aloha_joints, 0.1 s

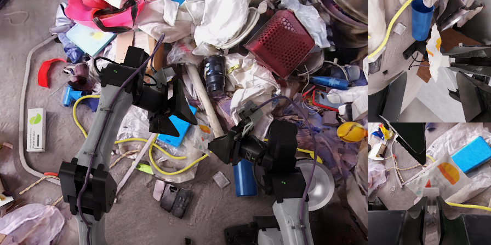R joints -8 50 35 -17 -51 11, 250 -126 189, 63 70 -33, 46 -68 -57, 12. L joints -24 126 120 -81 54 -20, 309 -63 193, -30 -75 -59, 7 -63 77, 74. Camera 60 -18 1040, 29 -5 -96, -18 -98 0
[-0.416, 2.200, 2.087, -1.411, 0.942, -0.355, 0.85, -0.136, 0.875, 0.612, -0.290, -0.894, 0.196, 0.14]

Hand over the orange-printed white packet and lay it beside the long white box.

[-0.416, 2.212, 2.095, -1.413, 0.961, -0.357, 0.85, -0.140, 0.867, 0.614, -0.301, -0.910, 0.186, 0.00]
